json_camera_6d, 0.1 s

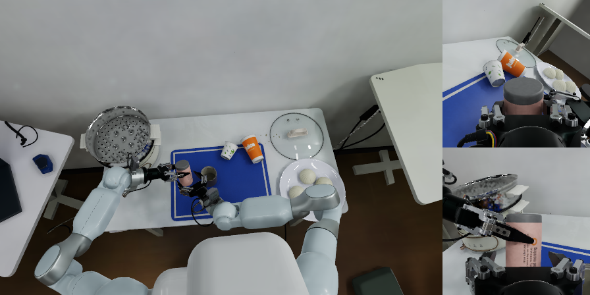R -159 129 1220, -60 -44 66, 79 -43 44, 89. L -159 99 1215, 88 -7 48, 46 45 -77, 61. Camera 1313, -1 -42 -91
{"right": {"position": [-0.159, 0.129, 1.220], "rotation": [-0.089, -0.790, -0.607, 0.791, -0.426, 0.438], "gripper": 0.089}, "left": {"position": [-0.159, 0.099, 1.215], "rotation": [0.157, -0.892, -0.425, 0.458, 0.447, -0.769], "gripper": 0.061}}

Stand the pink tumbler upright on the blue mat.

{"right": {"position": [-0.141, 0.141, 1.203], "rotation": [-0.093, -0.788, -0.608, 0.792, -0.429, 0.435], "gripper": 0.090}, "left": {"position": [-0.159, 0.099, 1.215], "rotation": [0.156, -0.891, -0.426, 0.456, 0.448, -0.769], "gripper": 0.050}}
